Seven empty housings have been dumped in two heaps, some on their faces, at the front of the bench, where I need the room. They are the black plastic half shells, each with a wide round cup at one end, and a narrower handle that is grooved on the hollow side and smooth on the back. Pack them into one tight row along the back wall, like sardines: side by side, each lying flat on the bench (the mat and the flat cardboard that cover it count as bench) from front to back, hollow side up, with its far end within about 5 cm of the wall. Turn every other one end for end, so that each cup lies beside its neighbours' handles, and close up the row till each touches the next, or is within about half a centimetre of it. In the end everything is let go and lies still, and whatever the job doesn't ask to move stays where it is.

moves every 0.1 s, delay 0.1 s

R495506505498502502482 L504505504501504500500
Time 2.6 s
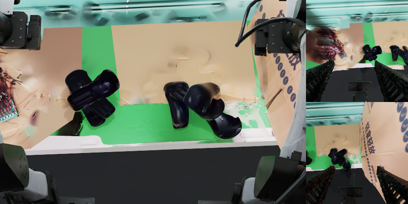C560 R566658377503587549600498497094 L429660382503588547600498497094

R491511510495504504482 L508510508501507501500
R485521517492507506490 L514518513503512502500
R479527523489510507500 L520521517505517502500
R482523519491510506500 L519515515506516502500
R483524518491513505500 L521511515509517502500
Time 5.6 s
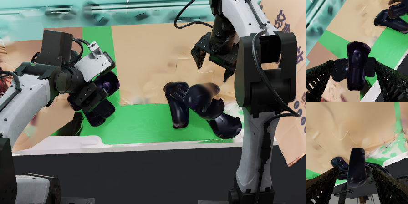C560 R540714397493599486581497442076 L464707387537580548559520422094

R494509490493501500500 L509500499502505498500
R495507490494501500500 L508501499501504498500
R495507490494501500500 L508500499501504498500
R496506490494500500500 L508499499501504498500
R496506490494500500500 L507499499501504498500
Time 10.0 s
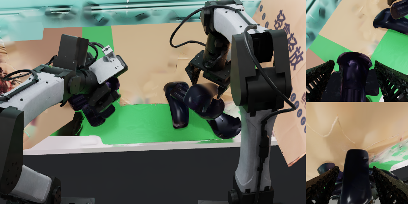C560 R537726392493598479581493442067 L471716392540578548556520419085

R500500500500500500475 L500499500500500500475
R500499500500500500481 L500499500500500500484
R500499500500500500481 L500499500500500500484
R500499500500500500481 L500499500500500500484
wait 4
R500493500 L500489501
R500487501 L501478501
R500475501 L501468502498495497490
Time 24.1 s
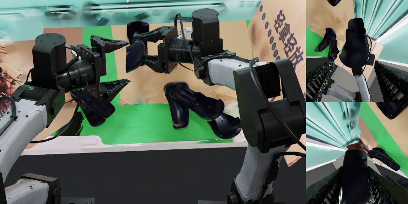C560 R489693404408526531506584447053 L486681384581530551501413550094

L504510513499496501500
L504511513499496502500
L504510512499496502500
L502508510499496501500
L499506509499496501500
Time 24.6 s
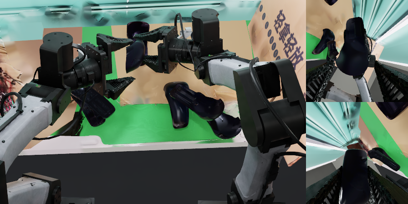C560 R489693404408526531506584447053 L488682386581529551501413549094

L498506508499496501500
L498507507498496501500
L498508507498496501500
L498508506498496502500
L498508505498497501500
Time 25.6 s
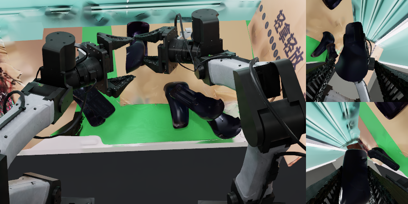C560 R489694404409526531506584446053 L488684388579530554500413549094

hold
hold
hold
L500499500500500500460
L500499500500500500460
L500499500500500500475
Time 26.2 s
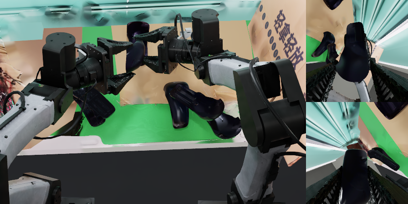C560 R489694404409526531506584446053 L488684388579531554500413550072

L500498500501500500483
L500498500500500500483
L500498500500500500483
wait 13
R500500501501500500540
R500500500501500500540
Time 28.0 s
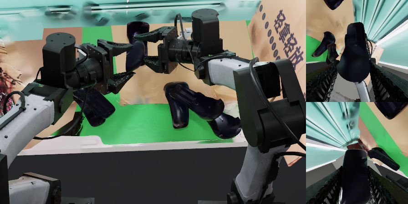C560 R489694404409526531506584446058 L488684388579531554500413550068

R500500501500500500529 L500498501
L500496501
L500496501
L500497501
L500498501
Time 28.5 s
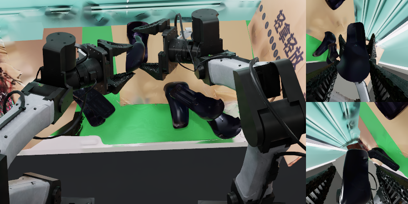C560 R489694404409526531506584447091 L488684388578532553500414551068

L500498501
R510497498 L493495496
R520494495 L486493491
R530492490506499498500 L484496497503499505490
R538489485512497495500 L485504504504499511490
R536492480516494490500 L491514513504500517490
R529500476517491485500 L491519520504499521490
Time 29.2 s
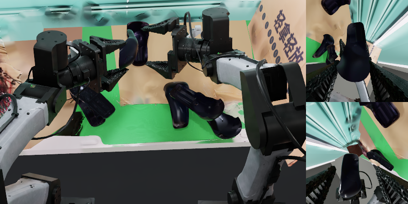C560 R497692404410527533509587452091 L484680388576531557502411545068

R523509473515489481500 L490525525504498524490
R522511474513489479500 L490528525504498525490
R522504476514488478500 L490529523504499526490
R523501477515488477500 L490529522503500526490
R522499477515488477500 L491528520503501527490
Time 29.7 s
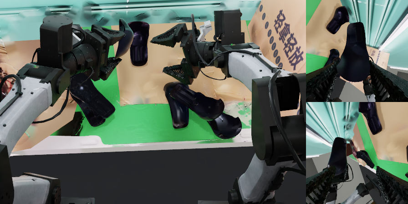C560 R504695398414542529534590471091 L481683398565543562523411539068

R522500476514487478500 L492528519503502527490
R522500476514487478500 L491529518502503527490
R522498478514486479500 L491530517501504528490
R522498477515486479500 L491531516500504528490
R522497478515485480500 L491531514500505528490
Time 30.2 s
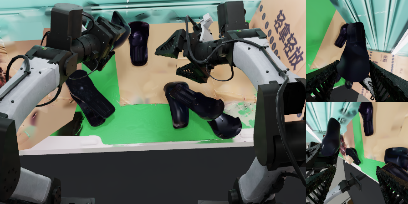C560 R509696394423559524559580496091 L478688406552556564547418533068

R521498477515485480500 L490531513499506528490
R521498478515485481500 L489531512499506528490
R521499478515484481500 L489531511498506528490
R521500478515484481500 L489531510497507528490
R521501478515483481500 L489531509497507527490
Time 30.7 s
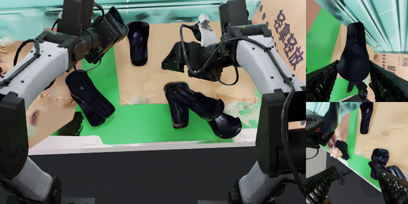C560 R515697389433571523574563523091 L476694413538567564570434527068

R521503478514483481500 L488531508496508527490
R521506477513482481500 L489531506495508527490
R521509475512482481500 L489531506495509528490
R523512473510482481500 L489531506494509528490
R525515471509481481500 L488532505494509528490
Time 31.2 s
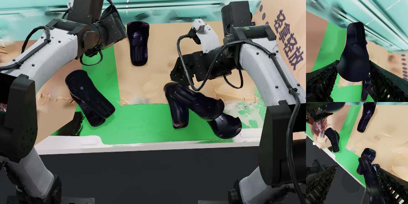C560 R521698386445580525578538550091 L473698418524575562587456520068

R528516471508481480500 L487532504493510528490
R530517471507480480500 L487532502492510528490
R537517470506480480500 L488533502492510527490
R539516471504481481500 L489533501492510526490
R531513473501485486500 L491531498492508521490
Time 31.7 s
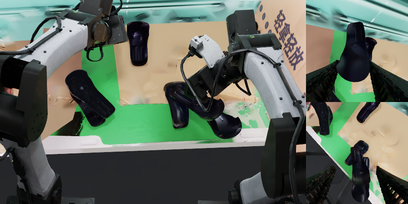C560 R529702381459587526569511571091 L471704422509580559598481510068

R523515475499488490500 L494533496492505516490
R518516476497491493500 L497534495493503512490
R516517477496493495500 L500535495494502509490
R514514479496495496500 L501534495495502507490
R511513480496496497500 L500532496496501506490
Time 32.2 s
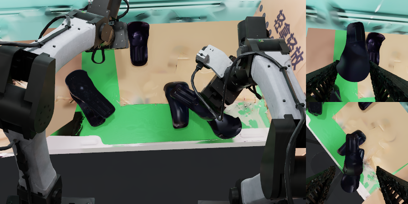C560 R537706378466591524559501581091 L470709423502583556600493506068

R510513480496497497500 L499532495496501506490
R509512481496498498500 L499535493495501506490
R509511482496498498500 L499538491494501506490
R509510483496498498500 L499539491494501506490
R508509484496499499500 L498536491494501506490
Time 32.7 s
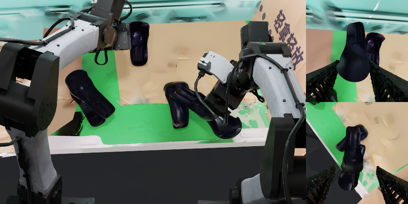C560 R539708376468592522555499584091 L472711424502582558600494505068

R506509484496500500500 L497532491494501506490
R505508484496501500500 L496529491494501506490
R504507484495501500500 L495528490494501506490
R504506486496502500500 L496528490494501506490
R503505486496502501500 L496528490494500506490
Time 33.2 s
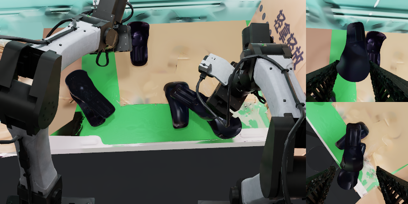C560 R540710376469592521553499585091 L472713424502582557600495505068

R503504488497501501500 L496525491494500505490
R501500492 L497516494496500503490
R500499494 L497505497
R498500495 L498499499
R498501495
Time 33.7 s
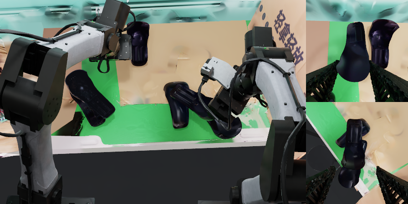C560 R541710374469593521554499584091 L471720422498585553600499504068

R499501497
R499500498
hold
hold
hold
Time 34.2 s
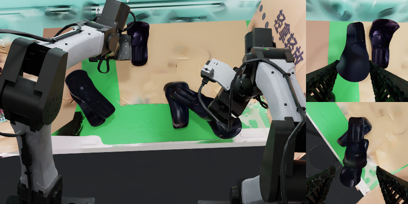C560 R541711372469593519554501584091 L471720422498585553600500504068

hold
hold
hold
R497507502 L503505500
R495513503 L506510500
R494517505500501500500 L507514501501500499490
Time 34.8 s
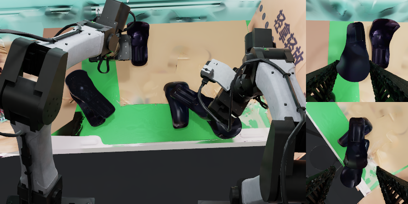C560 R541711372468593518554502584091 L471721421498585553600500504068

R495513508 L508512502
R494511513 L508511503
R494512513 L508509503
R494513513 L507509503
R494514512 L507509502
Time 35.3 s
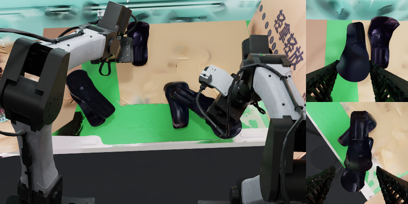C560 R540715371468593517555504584091 L472722421499584554600499503068

R494513512 L507509502
R494513512 L507509502
R494511511 L506508502
R495509511 L505507503
R496506510 L504507503
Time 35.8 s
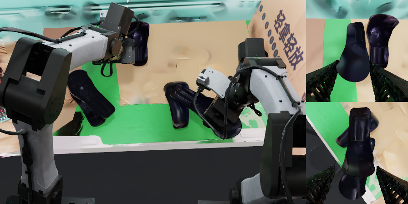C560 R539719371468593517555504584091 L474723421499585553600499503068

R497506510 L504506503
R497506509 L504505503
R497506509 L503501503
R498505507 L502499502
R500502505 L501499502
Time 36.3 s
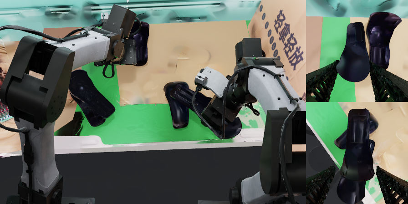C560 R538720373467593518555503584091 L474725421498585553600499504068

R501501503
R502501501
R501501500
hold
hold
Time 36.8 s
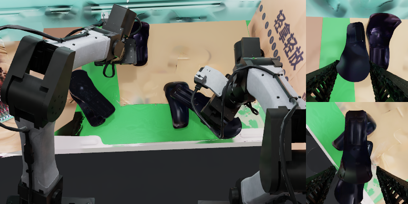C560 R538720374468593519555502583091 L474725422498584554600499505068

hold
hold
R500500499499500500460 L501500499500501500524
R500500499499500500460 L500500499500501500524
R500500499499500500476 L500499500500501500518
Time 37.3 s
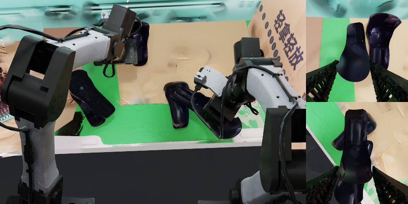C560 R538720374468593519555502583070 L474725422498584554600499505081

R500499499499500500483
R500499499499500500483
R500499499499500500483
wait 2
L501490499
L501481498
R500489501 L501464495500499500500
R500480502 L500449491
